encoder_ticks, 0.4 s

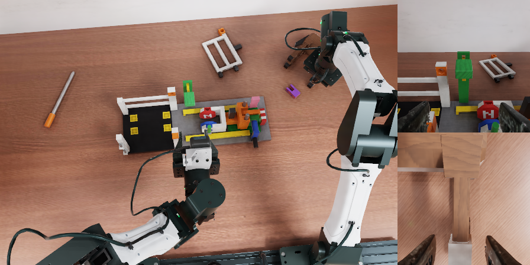R joints -9 138 112 -51 9 41, 509 -350 43, 20 -20 -96, -76 -65 -3, 39. L joints -59 86 24 48 -58 -11, 295 45 183, 99 1 -14, 1 -100 -1, 52. Camera 49 61 910, 33 -4 -94, -8 -100 1
1947,3614,3322,1471,2152,2513,39,1382,3029,2324,2590,1387,1920,52

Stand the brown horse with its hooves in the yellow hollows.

1951,3612,3332,1470,2157,2515,39,1382,3029,2324,2590,1387,1920,51
